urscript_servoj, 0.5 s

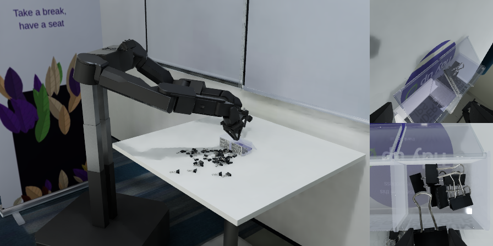R joints -72 -6 85 -26 -72 23 56, 617 73 84, 18 31 -93, 83 -55 -2, 25. L joints 45 -29 -29 49 113 35 -58, 598 264 58, 40 -72 -56, 62 -24 75, 60. Camera 987 -1670 802, -32 88 -34, 94 34 0
servoj([-1.2591, -0.1021, 1.4819, -0.4568, -1.2505, 0.4061, 0.9692]) # right
rq_move(190) # right
servoj([0.7859, -0.5125, -0.4984, 0.8627, 1.9735, 0.6146, -1.0135]) # left
rq_move(103) # left

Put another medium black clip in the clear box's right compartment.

servoj([-1.2621, -0.1147, 1.4915, -0.4350, -1.2383, 0.4066, 0.9701]) # right
rq_move(205) # right
rq_move(101) # left
